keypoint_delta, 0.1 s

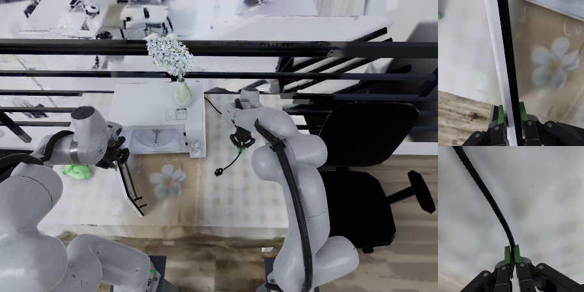R 107 1151 725, -9 94 -34, 97 0 -25, 7. L -417 954 522, 0 100 -1, 91 1 42, 22. Camera 1201, 0 84 55, 100 0 0

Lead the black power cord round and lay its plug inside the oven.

R475501482506501502492501505 L500500500481500491519500509
